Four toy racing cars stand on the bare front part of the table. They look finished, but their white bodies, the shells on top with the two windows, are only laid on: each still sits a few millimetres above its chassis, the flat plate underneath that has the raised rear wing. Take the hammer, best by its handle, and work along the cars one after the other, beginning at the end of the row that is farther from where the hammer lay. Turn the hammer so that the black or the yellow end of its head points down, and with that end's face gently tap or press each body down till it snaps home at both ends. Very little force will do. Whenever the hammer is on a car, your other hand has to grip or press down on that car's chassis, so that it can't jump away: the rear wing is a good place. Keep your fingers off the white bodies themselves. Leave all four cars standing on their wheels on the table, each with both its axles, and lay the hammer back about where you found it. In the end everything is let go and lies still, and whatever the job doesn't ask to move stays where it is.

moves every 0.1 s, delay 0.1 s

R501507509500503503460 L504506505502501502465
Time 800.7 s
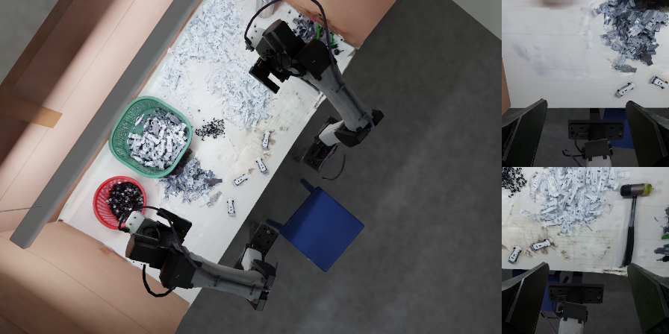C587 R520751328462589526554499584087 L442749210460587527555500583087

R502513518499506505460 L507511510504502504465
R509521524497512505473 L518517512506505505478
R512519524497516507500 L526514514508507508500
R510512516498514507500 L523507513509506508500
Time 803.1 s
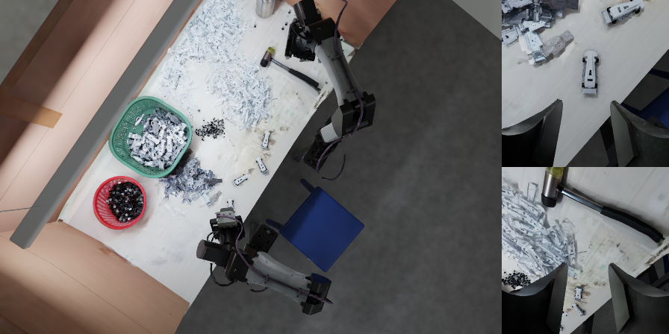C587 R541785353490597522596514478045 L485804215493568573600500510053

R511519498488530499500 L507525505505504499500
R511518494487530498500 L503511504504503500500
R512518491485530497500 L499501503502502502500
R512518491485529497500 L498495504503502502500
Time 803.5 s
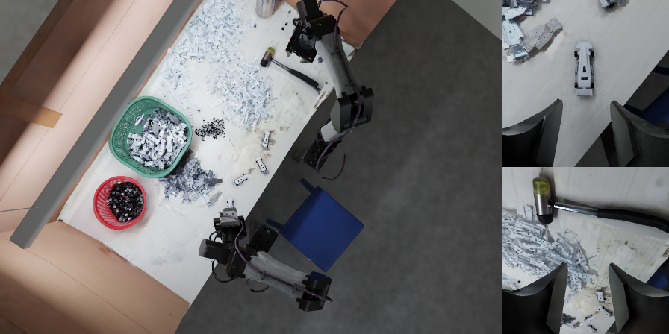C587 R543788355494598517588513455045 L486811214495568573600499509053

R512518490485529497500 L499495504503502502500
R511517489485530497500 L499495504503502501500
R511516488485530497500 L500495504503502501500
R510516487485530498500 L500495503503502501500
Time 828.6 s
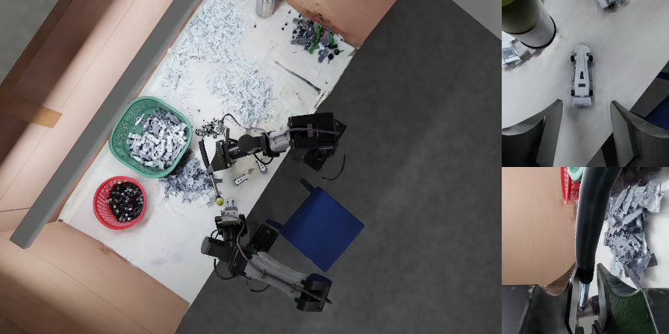C587 R465800256406525475521596520020 L487815216495565575600499508053

R503502500501500501490 L496507499
R503502500 L496507499
R503499499 L496506499
R502499499 L496506498
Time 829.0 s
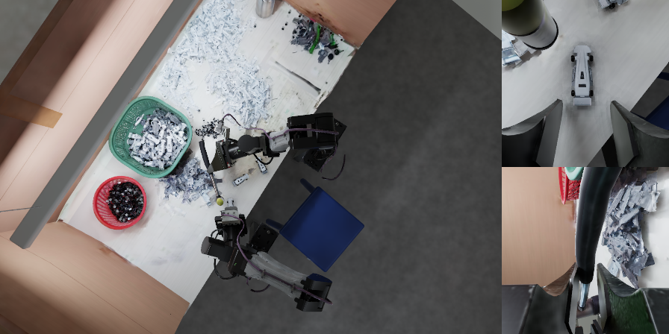C587 R465801256407526475521596520020 L487816216495565576600499508053

R502499499 L496506498
R502499499 L496506498
R502499499 L497506498
R502499499 L497506498
R502498499 L497506499
R501497499 L497506499
R500494499 L496506498
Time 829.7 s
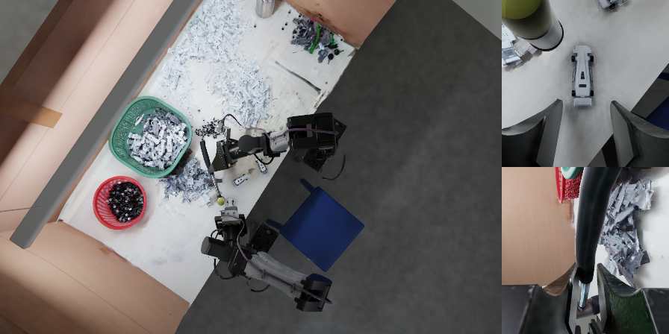C587 R466803257407527475522595521020 L487816216494565576600499508053

R499493499499500503490 L496506498
R499493499499500503490 L497506498
R499493499499500503490 L497506498
R499493499500500503490 L497506498
R499493499500500503490 L497506498
R499494499 L497506498
R499494500 L497506498
R499494500 L497506498
R499494500 L497506498
R499494500 L497506498
R499494500 L497506498
R499494500 L497506498
R499494500 L497506498
R499495500 L497506498
R500496500 L497506498
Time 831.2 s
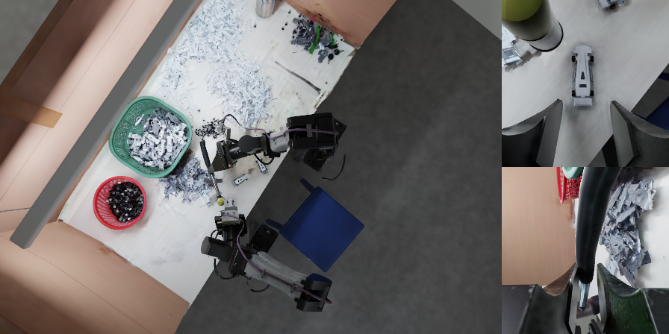C587 R466802256407526476521596521020 L487816216494565576600499508053

R500497500 L497506498
L497506498
L497505499
L496503499
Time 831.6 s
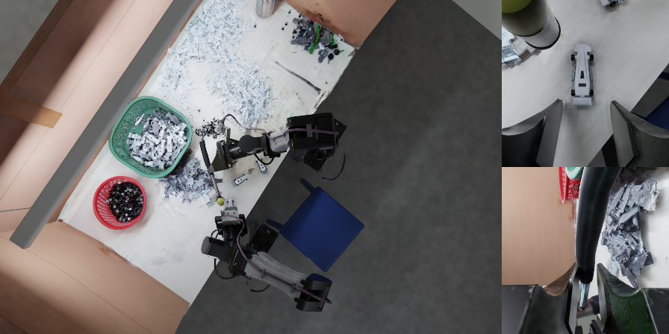C587 R466801256406525476520596520020 L487816216494566575600499509053

L496503499
L497503499
L498502499500500501460
L500500500500500500460
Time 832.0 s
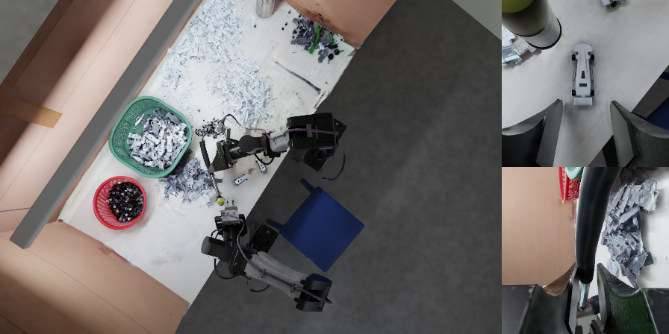C587 R466801256406525476520596520020 L487816216494566575600499509038

L500500500500500500475
L500500500500500500494
L500500500500500500494
L500500500500501500494
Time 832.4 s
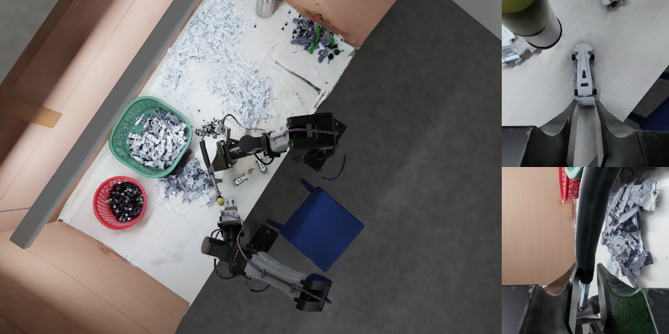C587 R466801256406525476520596521020 L487816216494566575600499509019

R504499497 L500500500500500500504
R508499493499499500490
R514501488499498499490
R517501485499497499490
R514501486499498499490
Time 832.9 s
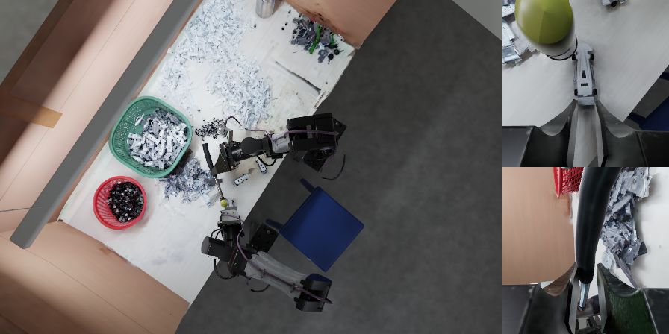C587 R469804254408528474523595521020 L487816216494566575600499509019

R510500489499498499490
R499497493
R491495496
R495509499502500496490
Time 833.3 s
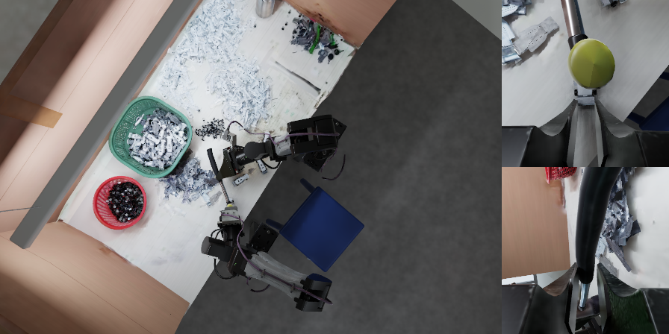C587 R473807250409531471525594523020 L487816216494566575600499509019

R500523501505500492490
R505530502506499489490
R510536503507499487490
R508529502504499489490
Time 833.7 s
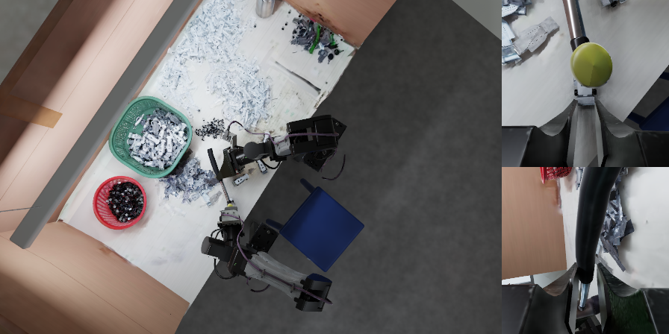C587 R473809250410533472526593524020 L487816216494566575600499509019

R507525501503499491490
R501511497500499495490
R496497494497498500490
R491483491493497504490
R491484492494497504490
R496484500495499503490
R501485508496501502490
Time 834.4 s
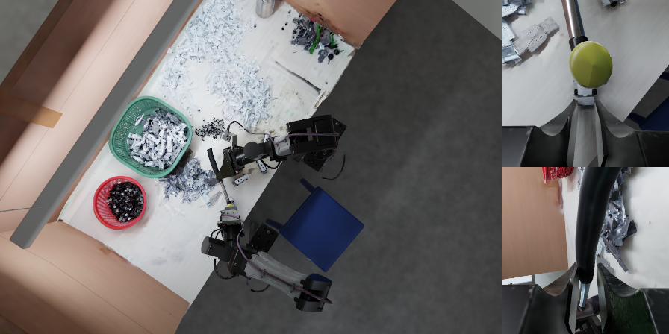C587 R473808250409532472525594524020 L487816216494566575600499509019

R496483515496503503490
R492480519497504504490
R488481519497505504490
R490483512497503503490
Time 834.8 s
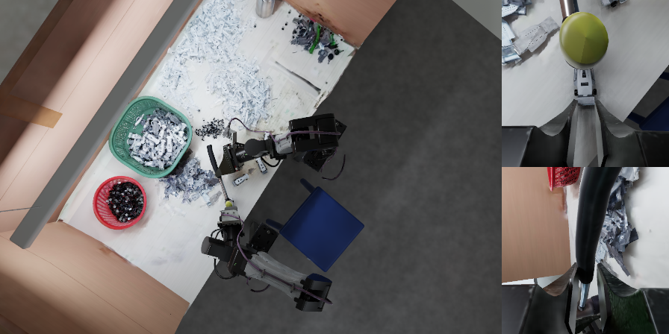C587 R472806254408530475524594522020 L487816216494566575600499509019

R490483510498502503490
R489482510498502504490
R488482512498503504490
R488482511498503504490
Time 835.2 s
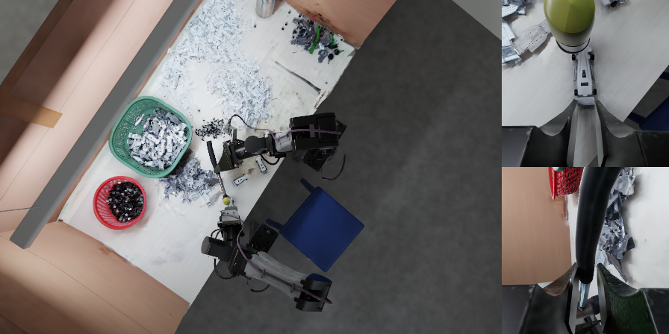C587 R471805257407529477524595522020 L487816216494566575600499509019

R489482507498502503490
R491484505499501503490
R493487504499502503490
R495491504
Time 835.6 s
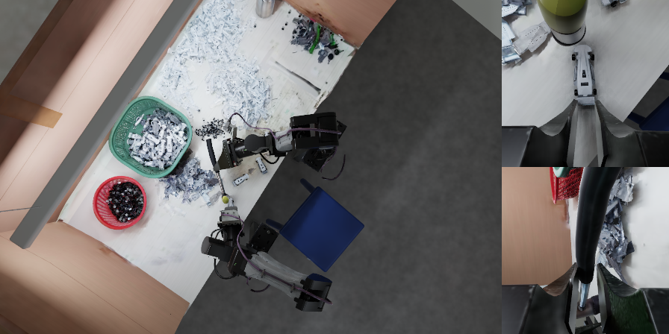C587 R471804258407529478524595521020 L487816216494566575600499509019

R495492504
R496492503
R496492503
R496492503
R496493503
R496493503
R496493503
R496493503
R496493504
R496493504
R496493504
R496493503
R496493503
R496493503
R496493503
R496493503
R496493503
R496493503
R496493503
R496493503
R496493503
R496493502
R497494501
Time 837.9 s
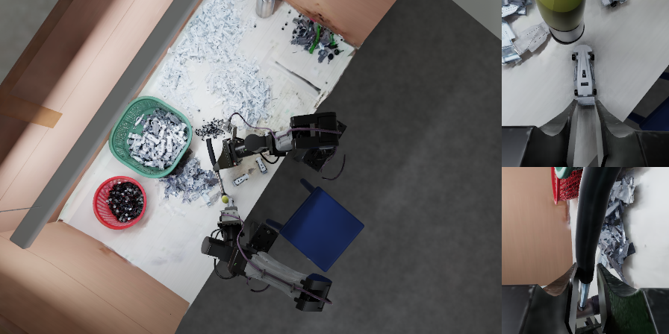C587 R470804259406528479524595521020 L487816216494566575600499509019

R497494500
R497494500
R497494500
R506500501501497497490 L500499500500500500528
R516506501503493493490 L500498500500500500528
